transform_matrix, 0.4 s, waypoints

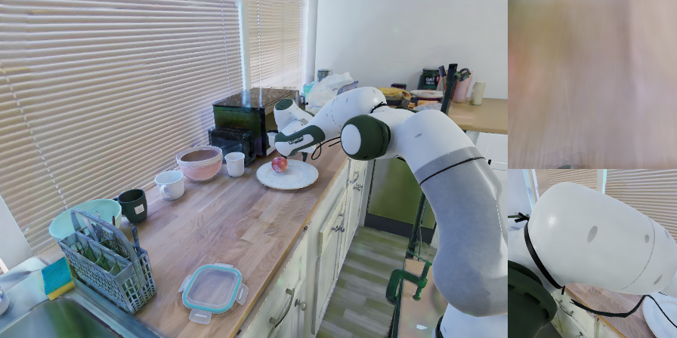R 600 -616 261, 5 -48 -87, -100 -5 -3, 83. Camera 193 469 813, 44 -77 -46, -88 -47 -5
matrix: 0.028 -0.998 0.051 0.600 -0.874 -0.049 -0.483 -0.616 0.484 -0.031 -0.874 0.261; gripper: 0.083

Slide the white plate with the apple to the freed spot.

matrix: 0.030 -0.999 0.042 0.575 -0.898 -0.046 -0.437 -0.548 0.439 -0.025 -0.898 0.260
